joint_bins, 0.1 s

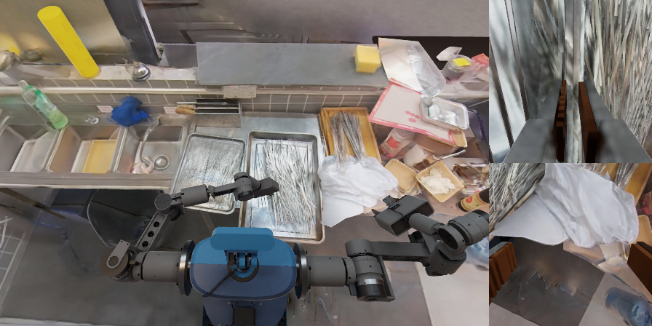R joints -102 3 112 -70 131 -8, 215 -490 336, 55 4 -84, 50 -82 29, 68. L joints 2 110 -55 -89 59 -83, 368 -122 43, 11 -49 -87, 11 -86 50, 7. Camera -88 -15 1211, 47 2 -88, 2 -100 -1

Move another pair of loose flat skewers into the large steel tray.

128 128 128 128 128 128 255 128 128 128 128 128 128 90
